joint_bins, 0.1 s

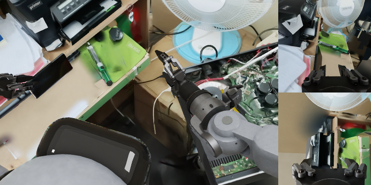R joints -161 -39 99 120 161 23 -5, 495 40 230, 64 70 -32, -11 -33 -94, 89. L joints 49 16 38 -105 -90 -20 24, 384 401 122, 68 -48 -56, -43 -87 22, 34. Camera -9 -58 1042, 44 14 -89, 30 -95 0

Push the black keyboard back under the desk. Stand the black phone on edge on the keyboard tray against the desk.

128 128 128 128 128 128 128 252 128 129 129 125 128 127 127 98
